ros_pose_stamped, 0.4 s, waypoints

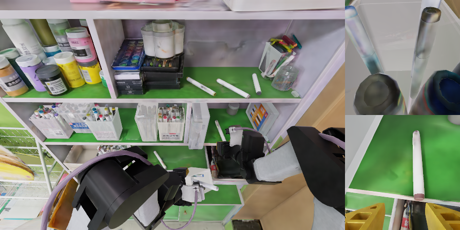R 478 -226 48, 84 14 -53, 15 -99 -2, 39. L 338 -60 -29, 61 -59 -53, -74 -18 -65, 76. Camera 61 3 605, 73 1 -68, 1 -100 0
right_pose: {position: {x: 0.4781, y: -0.2262, z: 0.0477}, orientation: {x: -0.871, y: -0.060, z: -0.485, w: 0.046}}
right_gripper: {position: 0.0394}
left_pose: {position: {x: 0.3384, y: -0.0596, z: -0.0289}, orientation: {x: -0.595, y: 0.642, z: -0.483, w: 0.028}}
left_gripper: {position: 0.0760}

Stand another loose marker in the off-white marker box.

right_pose: {position: {x: 0.4892, y: -0.2386, z: 0.0466}, orientation: {x: -0.869, y: -0.044, z: -0.493, w: 0.029}}
right_gripper: {position: 0.0397}
left_pose: {position: {x: 0.3384, y: -0.0596, z: -0.0289}, orientation: {x: -0.595, y: 0.642, z: -0.484, w: 0.027}}
left_gripper: {position: 0.0341}
